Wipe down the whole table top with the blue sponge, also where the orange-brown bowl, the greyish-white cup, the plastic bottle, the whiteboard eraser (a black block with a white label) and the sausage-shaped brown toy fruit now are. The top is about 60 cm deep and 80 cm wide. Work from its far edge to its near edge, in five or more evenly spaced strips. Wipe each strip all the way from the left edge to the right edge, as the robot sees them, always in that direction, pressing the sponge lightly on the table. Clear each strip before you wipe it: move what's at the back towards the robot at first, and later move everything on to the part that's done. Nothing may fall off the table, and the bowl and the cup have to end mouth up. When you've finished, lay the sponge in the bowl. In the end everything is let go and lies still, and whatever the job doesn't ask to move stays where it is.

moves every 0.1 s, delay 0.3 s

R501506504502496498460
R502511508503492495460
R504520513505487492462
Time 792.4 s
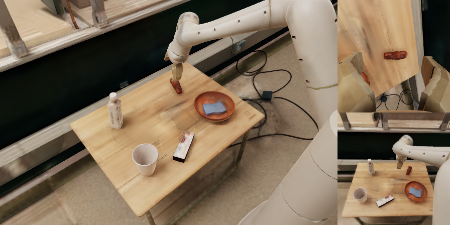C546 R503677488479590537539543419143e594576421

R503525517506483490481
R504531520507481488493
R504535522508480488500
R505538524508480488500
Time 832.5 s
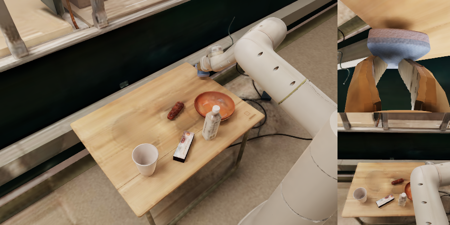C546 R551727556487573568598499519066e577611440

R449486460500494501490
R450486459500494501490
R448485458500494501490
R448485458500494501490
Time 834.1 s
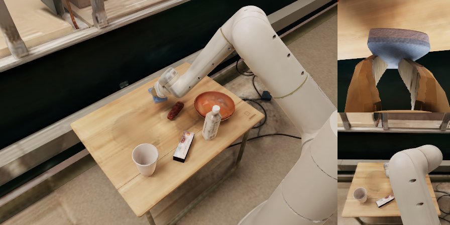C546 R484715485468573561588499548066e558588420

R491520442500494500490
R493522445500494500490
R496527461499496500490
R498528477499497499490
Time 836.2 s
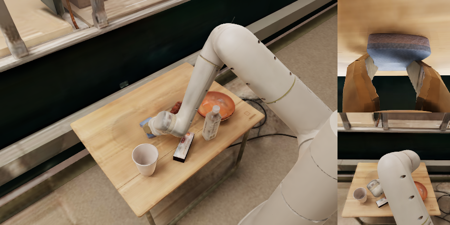C546 R478734449460572556581499559095e546596417

R512479489498512502500
R523483483497520503500
R534488469497524503500
R545491462496526503500
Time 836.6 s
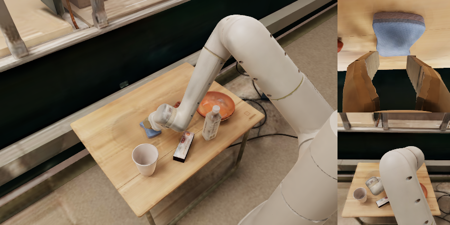C546 R481723448465573559587501550095e551589415

R546493459495527503500
R545493464496529503500
R542494466496527503500
R541495468496526503500
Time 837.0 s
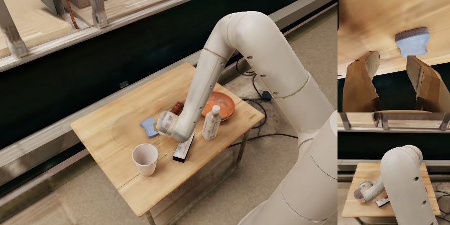C546 R499720434488576564599507510095e552585412

R532496477497520503500
R523497483498514502500
R512497492499507501500
R503498498
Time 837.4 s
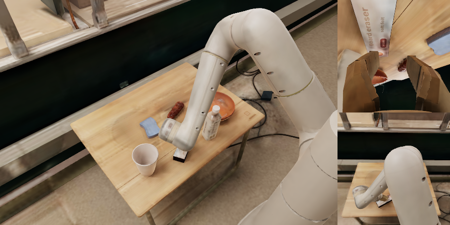C546 R514718422507579561596511475095e554585412

hold
hold
hold
hold
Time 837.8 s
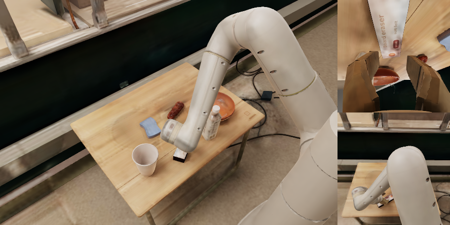C546 R519717419511580559593512466095e555585412

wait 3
R500513500
R500526500
R501532499
R501531499
R500525499
R500520499
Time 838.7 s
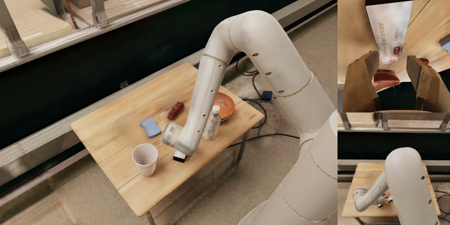C546 R519723420511580559593513466095e552588413

R499511500500500499460
R500504500500500499460
R499501500500500500460
R499501500500500500460
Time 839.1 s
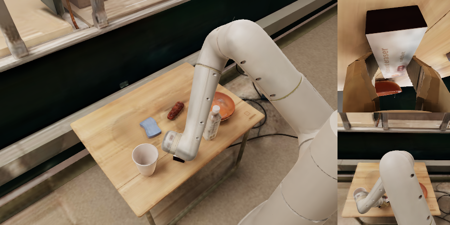C546 R519732419511580559593512466080e546594414

R499501500500500500460
R499501500500500500460
R500501499500500500460
R500492499
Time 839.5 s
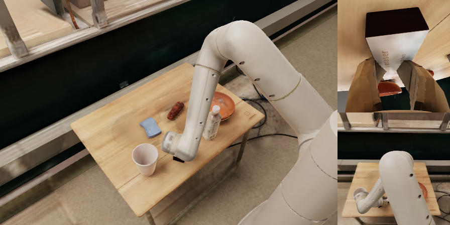C546 R519732419511580559593512466059e546595414

R500484499
R500475500500499500460
R500470502500500500460
R499480502500500501460
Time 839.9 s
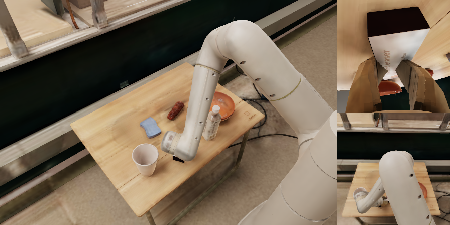C546 R519730419512580559593512466056e547593414

R499492502
R500498501
hold
hold
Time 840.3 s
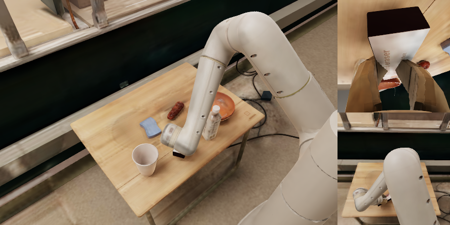C546 R519723419511580559593512466056e551588413

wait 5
R490498508
R479495516501498500490
R466492526501497500490
R457491531500496500490
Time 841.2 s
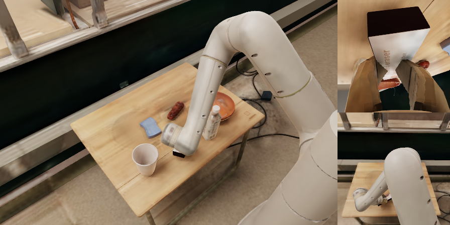C546 R518722420511580559593512466056e552587413

R453492535500497501490
R452493536500497500490
R451496537500496500490
R451498537500496500490
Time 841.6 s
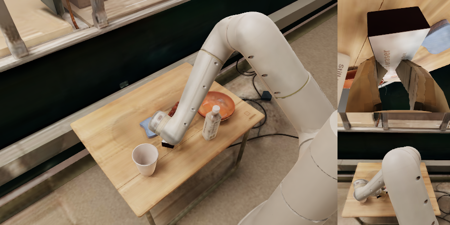C546 R503719431508580560595512472056e551588413

R451502537500496500490
R451504536500496501490
R452508536500497500490
R451510537500497500490
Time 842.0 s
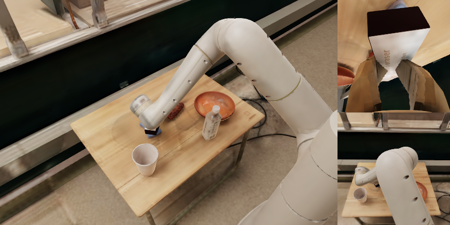C546 R483716447504580560597511479055e546592413

R451514535500496500490
R453517535500496500490
R456520533500497500490
R459523531500497499490
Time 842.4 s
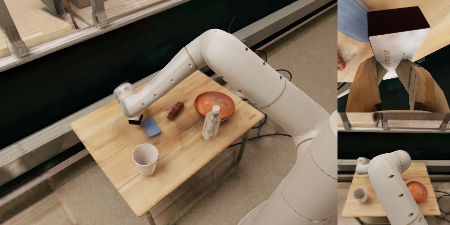C546 R459718465499580560598512486055e535605413

R472527519
R485530510500498500490
R494526503
R499520501
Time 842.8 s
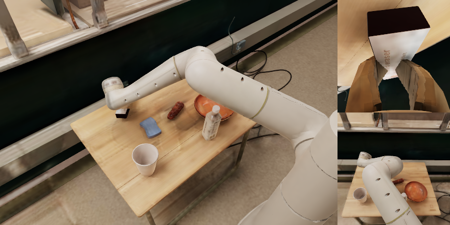C546 R443725477496580560599512491055e526620412

R499510500501500500529
R499504499501500500529
R499504498500500500522
R499503499500500500505
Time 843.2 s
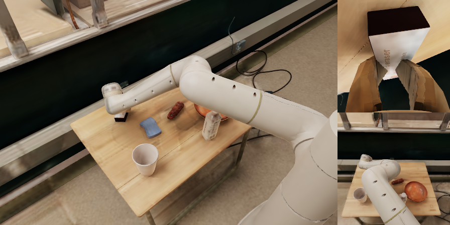C546 R442732478495580560599512492061e523627412

R499502499
hold
hold
hold
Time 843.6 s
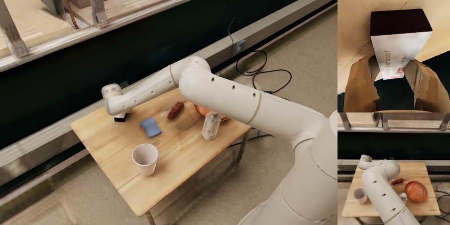C546 R442733478495580560599512492083e522627412

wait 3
R500487500
R500474500
R501466501
R503468501
R519476500499504499506
R534483499499507498506
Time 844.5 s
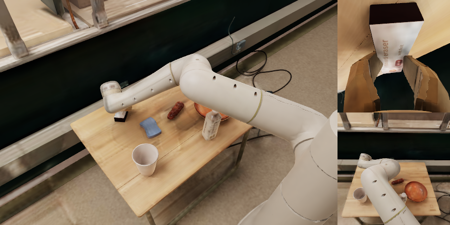C546 R441725478495580560599512492083e524623412

R551490500499508498500
R561493500499508498500
R567494501499509497500
R568495501500510497500
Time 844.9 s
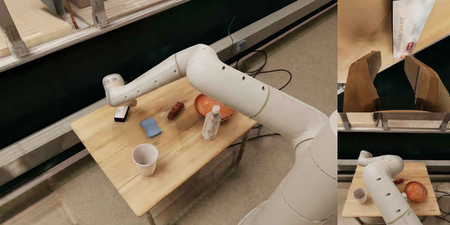C546 R451720477501580560598510485088e529614413

R568496500500510496500
R568496500499510496500
R564497500499510497500
R561497500499509498500
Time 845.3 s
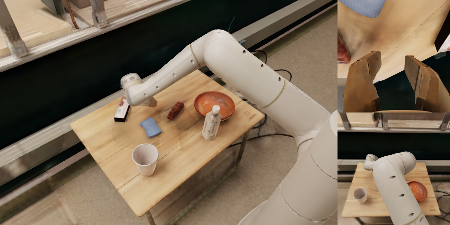C546 R482719476515580558595504470088e543603419

R548498499499506498500
R536497500499505498500
R518498500500503499500
R506498501
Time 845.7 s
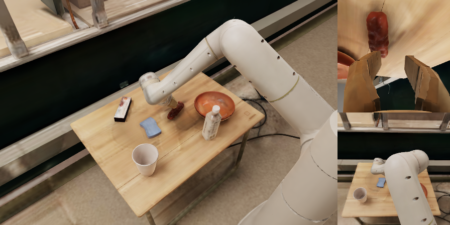C546 R503719475524580554591501459088e552597422

R502498500
R501498500
hold
hold
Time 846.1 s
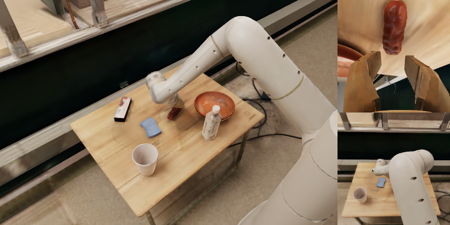C546 R510719475527580553590500456088e556595423

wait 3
R500513500
R500525500
R501532499
R500530499
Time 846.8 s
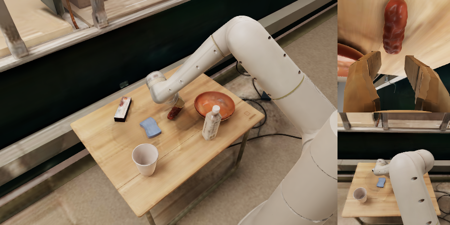C546 R510719475526580554590500456088e555596423

R500525499
R500520500
R499511500500500500460
R499504500500500500460
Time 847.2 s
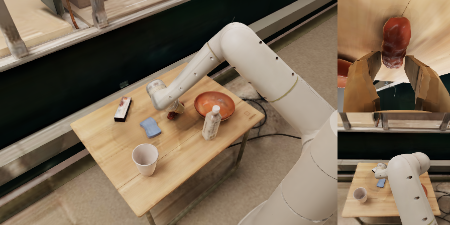C546 R510730475526580553590500456088e552601425

R498501500500500500460
R498501500500500500460
R499501500500500500460
R499501500500500500460
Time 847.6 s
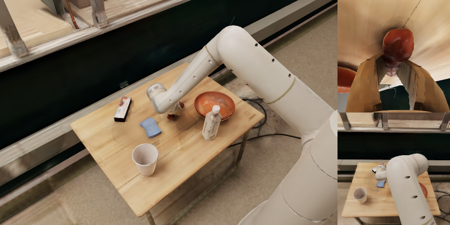C546 R511733475527580553590500456049e551604425

R499501500500500500460
R499501500500500500460
R500492499
R500484499
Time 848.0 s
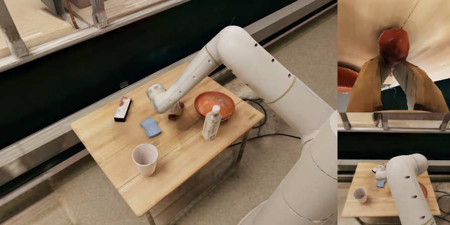C546 R510733475527580554590500456042e551603425

R500474500
R500471501
R500481502
R500492501
R502498500
